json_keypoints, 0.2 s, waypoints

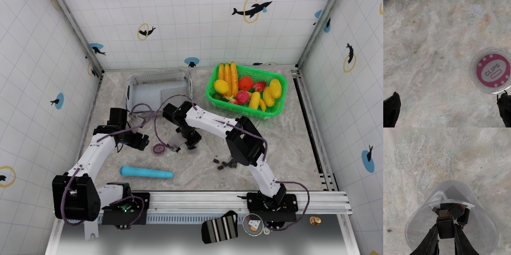R 246 32 72, -2 -3 -100, 77 63 -3, 14. L 255 264 98, 37 -17 -91, -41 -91 0, 92. Camera -176 -29 971, 48 5 -87, 2 -100 -5
{"right": {"points": [247.9, 35.5, 191.9, 232.6, 21.3, 72.5, 259.3, 43.1, 71.5]}, "left": {"points": [211.4, 284.0, 208.2, 232.8, 212.9, 98.6, 278.1, 315.0, 98.2]}}

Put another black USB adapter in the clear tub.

{"right": {"points": [249.7, 38.2, 172.6, 240.7, 30.6, 52.8, 256.8, 42.5, 52.5]}, "left": {"points": [211.4, 284.0, 208.3, 232.8, 212.9, 98.7, 278.3, 315.2, 98.3]}}
